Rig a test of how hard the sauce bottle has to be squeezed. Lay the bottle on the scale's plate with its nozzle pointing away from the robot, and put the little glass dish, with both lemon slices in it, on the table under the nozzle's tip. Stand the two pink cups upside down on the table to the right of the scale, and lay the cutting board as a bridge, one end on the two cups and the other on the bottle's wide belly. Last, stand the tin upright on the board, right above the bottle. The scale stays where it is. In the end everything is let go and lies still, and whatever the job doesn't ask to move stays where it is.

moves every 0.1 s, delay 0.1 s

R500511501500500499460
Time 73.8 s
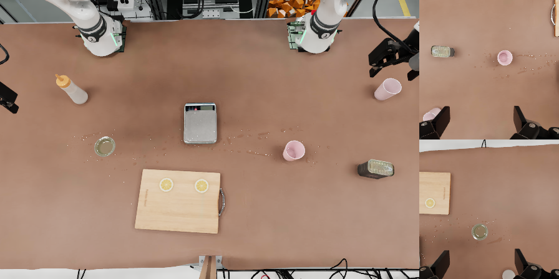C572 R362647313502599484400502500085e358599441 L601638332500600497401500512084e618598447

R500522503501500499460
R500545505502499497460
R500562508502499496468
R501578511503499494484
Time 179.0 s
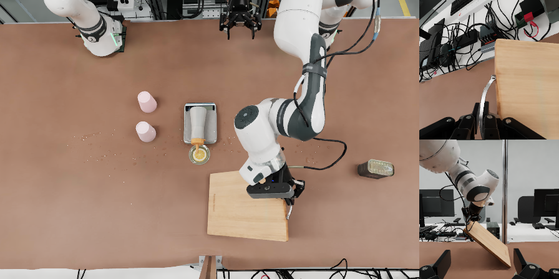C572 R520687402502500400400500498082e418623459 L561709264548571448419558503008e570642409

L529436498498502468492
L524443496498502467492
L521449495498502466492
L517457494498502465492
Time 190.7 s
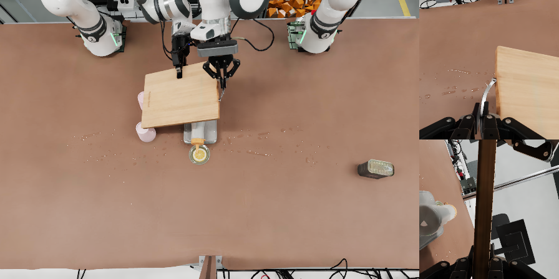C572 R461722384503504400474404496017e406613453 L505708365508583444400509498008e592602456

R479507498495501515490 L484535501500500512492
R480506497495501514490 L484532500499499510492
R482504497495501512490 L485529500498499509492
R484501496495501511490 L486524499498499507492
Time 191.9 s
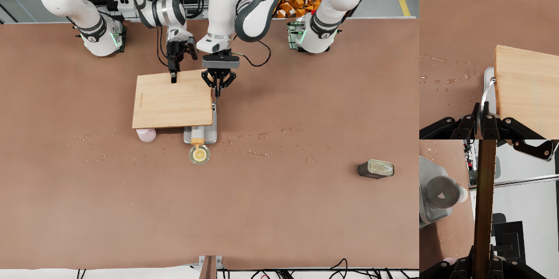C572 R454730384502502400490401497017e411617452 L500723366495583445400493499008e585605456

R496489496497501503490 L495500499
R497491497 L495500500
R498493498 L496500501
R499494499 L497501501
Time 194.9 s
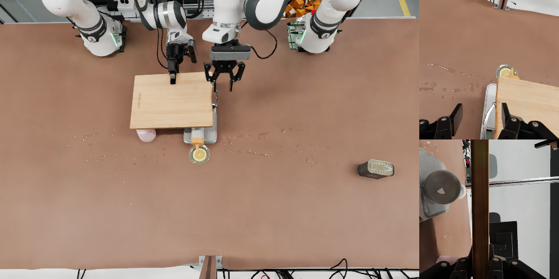C572 R454732384501499400493400501017e414620452 L509705354496583445402485485068e601600451

R499508500497500499490 L581510449515486508517
R500508500 L582511457516486508500
R500506500 L584512465515486509500
R501503500 L585512469515486509500
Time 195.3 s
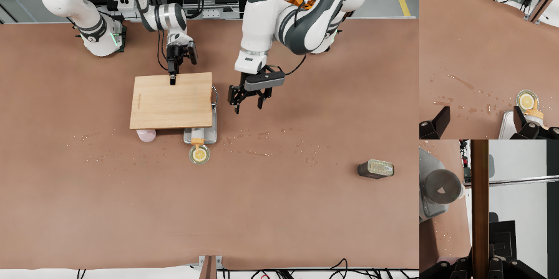C572 R453733384501496400493400504017e416622452 L529705338499587451407481469084e605600447

L587513473515486509500
R501496499 L587513476515486509500
R500496499 L587514477514486509500
R499496500 L587514478514486509500
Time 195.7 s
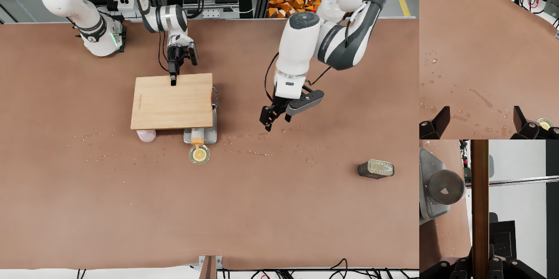C572 R454734384501496400492400504017e417623452 L554707325500591460415479451084e610599444

R499497500 L587514478514486508500
R499497500 L587515477513486507500
R499497500 L588514472512485505500
R499497500 L587513467512484503500
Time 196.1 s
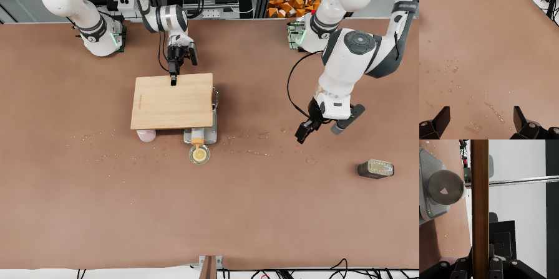C572 R454734384501496400492400504017e417623452 L582709316495595471428476435084e611600441

R499497500 L587514466512484501500
R499497500 L585516465512484500500
R499497500 L584521468511484500500
R498498500 L584525471511483501500
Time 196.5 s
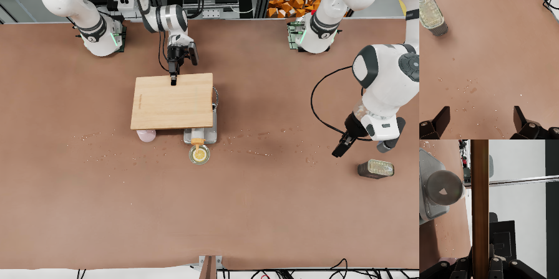C572 R454734383501495400492400504017e417623452 L605710308498598478440481422084e605604434

R498499500 L585530477511483502500
R498500501 L585533481511483503500
L583538487511484503500
L582541492511484503500
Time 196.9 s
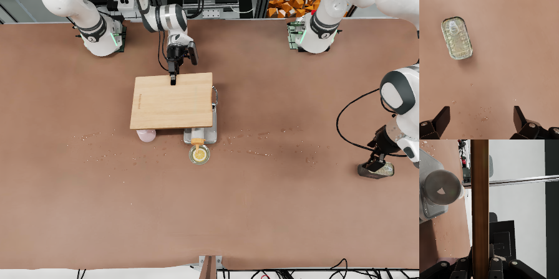C572 R453733383501495400492400505017e417622452 L634719302502599489459490409084e602613418

L574542496509485503500
L568541499508486504500
L551533500506490504500
L537525500505492504500
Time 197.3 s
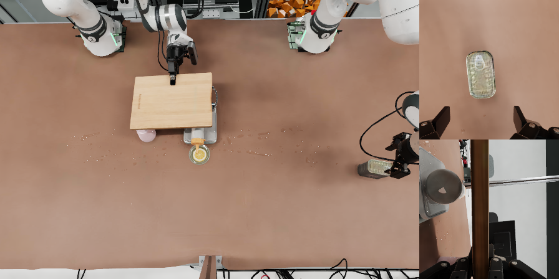C572 R453733384501496400493400504017e416622452 L657731303503600498474499403084e605622406

L519513499503496504500
L507505498501498504500
L500500498500499504500
L498499499500499505500
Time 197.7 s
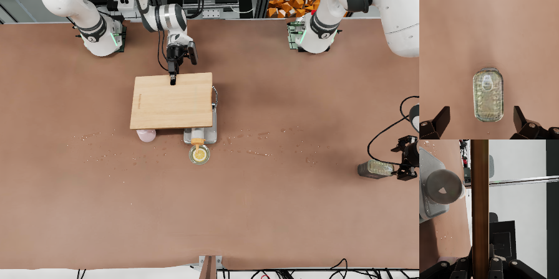C572 R453733384501496400493400504017e416622452 L662735302504600500476501403084e607626401

L499499501500499505500
L500500501500499505500
L502500501500499504500
L504500501
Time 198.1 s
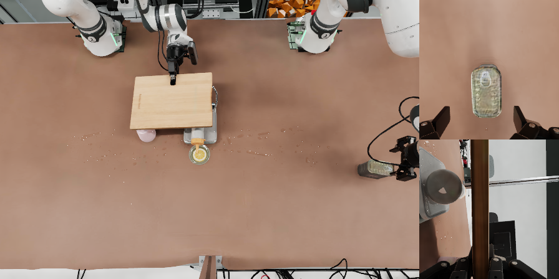C572 R453733384501496400493400504017e416622452 L660735302501600500478501402084e607626401

L504500501
L503500500
hold
hold
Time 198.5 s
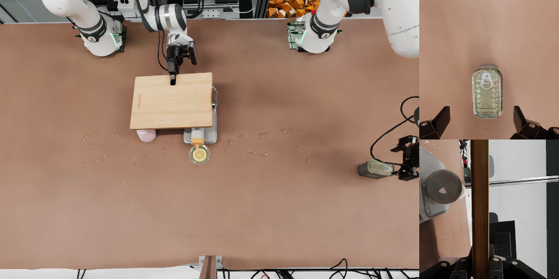C572 R453733384501496400493400504017e416622452 L662735302499600500478500402084e608627401

hold
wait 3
R500503496 L498508500
R500505492 L496517499500498500500
R499507489 L495530498
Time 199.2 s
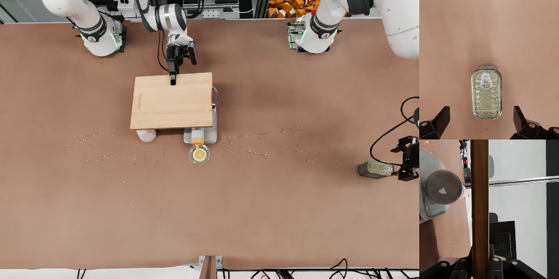C572 R454733383501496400493400504017e416622452 L661735302499600501478500403084e607627400

R499510486 L495541496499497499500
R498514489 L497547495
R498517491 L499549496
R498521494 L501541498
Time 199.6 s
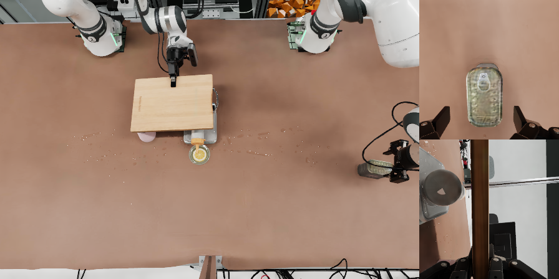C572 R454734381502496400493400504017e417623452 L659747302500600501479501402084e606632397

R498524495 L502531498
R499526496 L502521498
R499527495 L501515497
R500527495 L500508496
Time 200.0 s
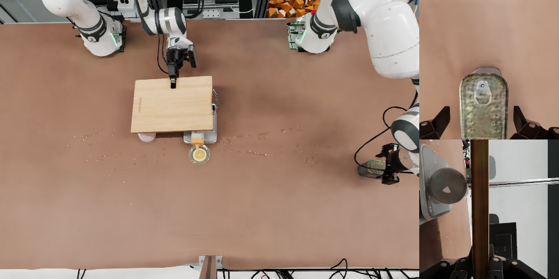C572 R453736381502497400494400503017e418624451 L660755302500600502480502402084e605636394

R500527495 L500505496
R499523495 L500503496
R498519495 L499502496
R498515495 L499502496498500501460
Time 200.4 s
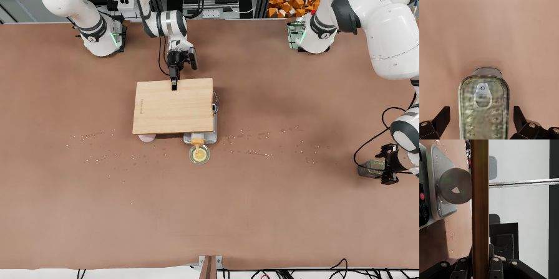C572 R454741381502497400495400503017e420627451 L660757302501600502480502402084e606637393

R498512495 L499502497498500501460
R498510496 L499500499499500501460
R498507497 L499498499499500501460
R498505498 L498494501500500501460
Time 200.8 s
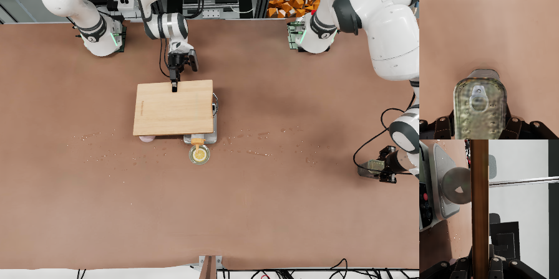C572 R454742380501496400493400504017e422629450 L660758301500600500480500402057e607637393

R499505500 L498494501500500500460
R499505501 L498494501500500500460
R499504502 L498494501
R499504502 L498494501
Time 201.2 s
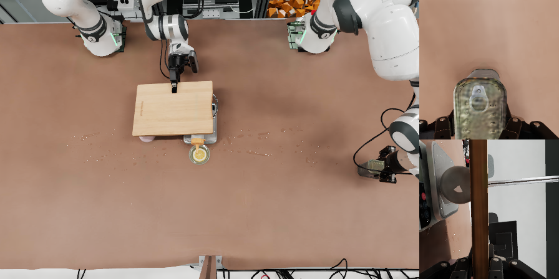C572 R454742379501494400493400506017e423631450 L660758301500600500480500402057e607637393

R499504502 L498494501
R499504501 L498494501
R499504501501499500521 L498494501
R499504501501499500521 L498494501
R499504501501499500521 L498494501
R498504502501500501511 L498495502
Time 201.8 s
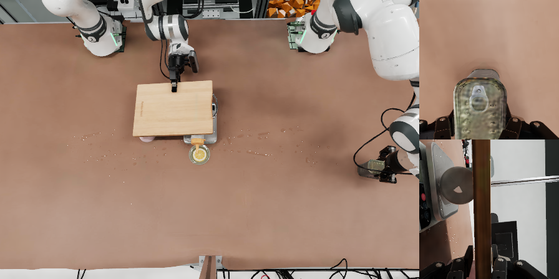C572 R454742379501494400492400506033e423631450 L660757301500600500480500402057e607637393

R498504502 L498497502
R498504502 L499499504
R498504502 L500500505
R497503501 L501501505
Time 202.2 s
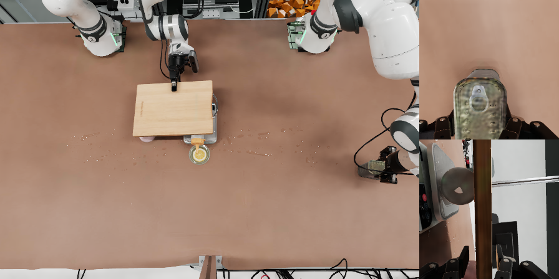C572 R454743380501495400492400505038e423631450 L660756300500600499480499402057e607636394

R498502501 L501501505
L501500504
L501499503
L501498502
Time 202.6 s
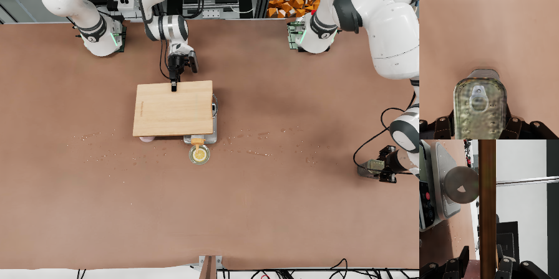C572 R454744380502495400493400505038e423631450 L660757301500600500480500402057e607636394

L501498501
R499499509
R499499517
R499499529
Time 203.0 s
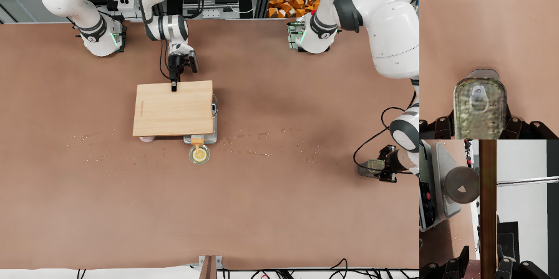C572 R454744380502495400493400504038e423631450 L660756301500600500480500402057e607636394

R497497537
R497490547499501500540
R497485555499501500540
R497467549498501500540
